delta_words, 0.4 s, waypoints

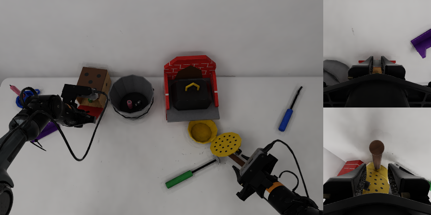R 232 712 161, -29 68 67, -61 41 -68, 35. L -267 713 304, 4 96 26, -99 0 15, 16. Camera 776, 0 90 44, 100 0 0

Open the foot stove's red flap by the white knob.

R right 0 open 1 L left 3 down 32 near 17 tipnear 5 tipleft 1 close 5
